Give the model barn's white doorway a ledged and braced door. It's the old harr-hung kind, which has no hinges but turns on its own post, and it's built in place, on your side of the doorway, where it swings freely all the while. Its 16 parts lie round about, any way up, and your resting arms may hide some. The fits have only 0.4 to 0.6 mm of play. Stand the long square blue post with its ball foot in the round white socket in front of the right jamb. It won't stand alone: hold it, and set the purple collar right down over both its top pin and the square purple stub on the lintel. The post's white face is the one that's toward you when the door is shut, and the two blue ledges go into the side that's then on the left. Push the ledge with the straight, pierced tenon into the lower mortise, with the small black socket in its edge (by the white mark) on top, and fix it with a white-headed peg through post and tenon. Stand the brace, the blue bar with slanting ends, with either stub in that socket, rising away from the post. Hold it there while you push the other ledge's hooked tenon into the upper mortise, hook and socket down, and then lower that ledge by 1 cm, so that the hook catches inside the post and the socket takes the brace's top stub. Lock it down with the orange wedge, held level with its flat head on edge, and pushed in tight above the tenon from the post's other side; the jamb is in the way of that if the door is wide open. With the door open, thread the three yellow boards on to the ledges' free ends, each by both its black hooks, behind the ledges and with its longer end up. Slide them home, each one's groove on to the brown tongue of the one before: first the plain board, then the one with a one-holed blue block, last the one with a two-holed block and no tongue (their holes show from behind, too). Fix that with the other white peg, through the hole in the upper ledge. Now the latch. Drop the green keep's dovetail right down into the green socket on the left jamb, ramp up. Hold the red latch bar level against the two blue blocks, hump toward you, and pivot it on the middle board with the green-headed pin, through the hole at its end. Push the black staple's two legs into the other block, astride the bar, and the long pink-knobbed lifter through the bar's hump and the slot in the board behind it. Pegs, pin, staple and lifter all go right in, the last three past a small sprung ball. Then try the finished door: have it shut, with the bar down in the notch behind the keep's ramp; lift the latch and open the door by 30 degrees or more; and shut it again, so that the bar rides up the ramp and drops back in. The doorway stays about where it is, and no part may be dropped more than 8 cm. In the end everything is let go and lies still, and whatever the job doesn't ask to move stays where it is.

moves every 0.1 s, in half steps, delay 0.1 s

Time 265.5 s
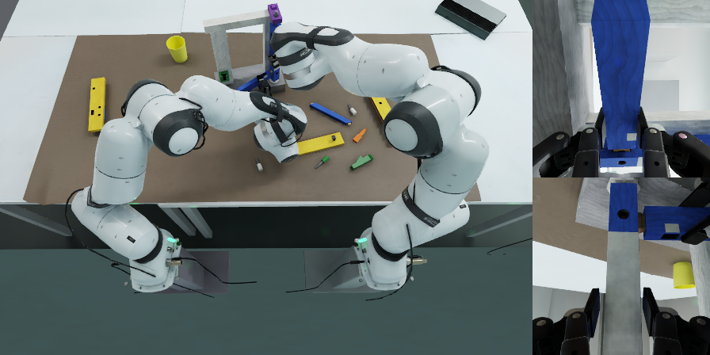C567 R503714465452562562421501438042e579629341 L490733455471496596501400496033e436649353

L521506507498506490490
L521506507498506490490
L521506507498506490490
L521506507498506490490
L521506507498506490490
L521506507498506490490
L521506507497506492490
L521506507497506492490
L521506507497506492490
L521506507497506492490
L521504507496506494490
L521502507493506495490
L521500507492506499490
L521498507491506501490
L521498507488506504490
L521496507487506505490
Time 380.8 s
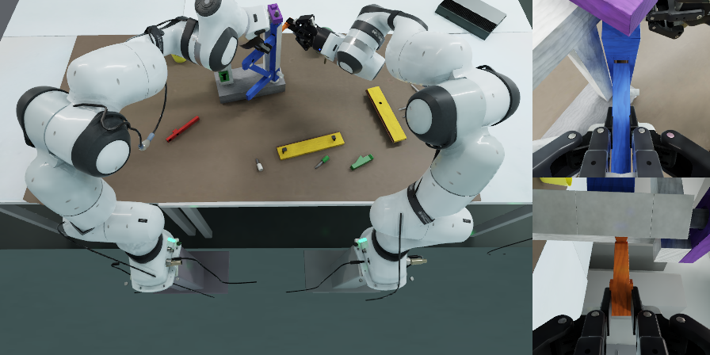C567 R515690479422501562497400498019e593627343 L495695451536582544577500436017e406623327

R512486514507504499490 L500506500
R511492511 L500506500
R505496509 L500506500
R501498507 L500506500
R498498506 L500506500
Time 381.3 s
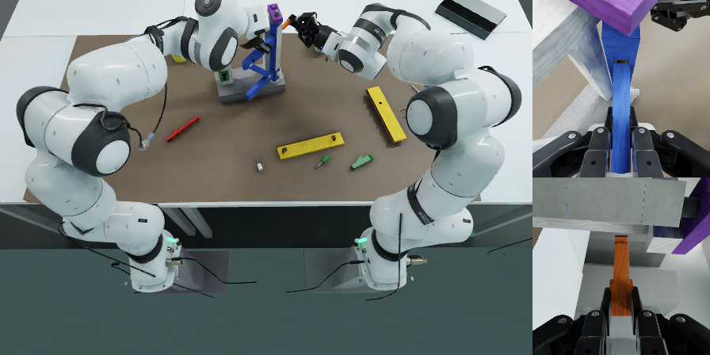C567 R517688480423501564495400495019e593627342 L495695451536582544577500436017e406623327

R497498503 L500506500
R497498503 L500506500
R497500503 L500506500
R497500503 L500506500
R497502503 L500506500
R497502503 L500506500
R497502503 L500506500
R497502503 L500506500
R497504503 L500506500
R497504503 L500506500
R498504504 L500506500
R499504502 L500506500
L500506500
L500506500
L500506500
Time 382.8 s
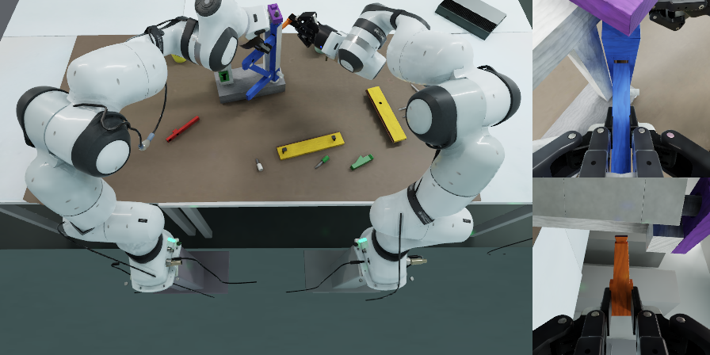C567 R517688480423500564496400495020e593627343 L495695451536582544577500436017e406623327

L500506500
L500506500
L500506500
L500506500
L500506500
L500506500
L500506500
L500506500
L500506500
L500506500
L500506500
L500506500
R498500495 L500506500
R493500491500502500490 L500506500
R492500488 L500506500
R491500485 L500506500
R494500484 L500506500
R495502485 L500506500
R499502487 L500506500
